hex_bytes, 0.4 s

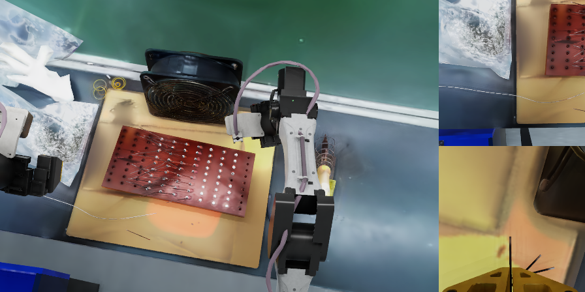R 81 1069 408, -39 90 21, -16 -29 94, 0. L -336 795 242, 7 90 44, 98 1 -18, 94. Camera 1102, 0 95 32, 100 0 0

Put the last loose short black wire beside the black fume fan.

8008008008007FF819E20800800800800800800000
